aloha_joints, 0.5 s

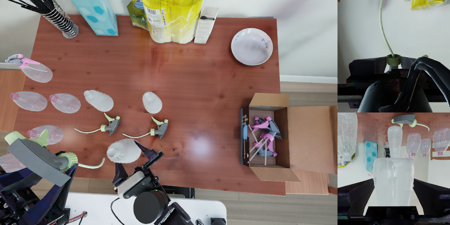R joints 51 79 37 25 10 1, 278 9 201, 72 64 -27, -67 74 0, 72. L joints -55 68 83 -20 -15 -1, 269 27 458, 79 -60 -10, 61 80 0, 28. Camera 310 -146 713, 18 7 -98, 6 -100 -6
[-0.954, 1.190, 1.442, -0.342, -0.265, -0.016, 0.31, 0.884, 1.376, 0.650, 0.441, 0.183, 0.026, 0.82]

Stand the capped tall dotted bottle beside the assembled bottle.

[-0.896, 1.181, 1.249, -0.147, -0.201, -0.012, 0.00, 0.885, 1.376, 0.650, 0.441, 0.183, 0.026, 0.35]
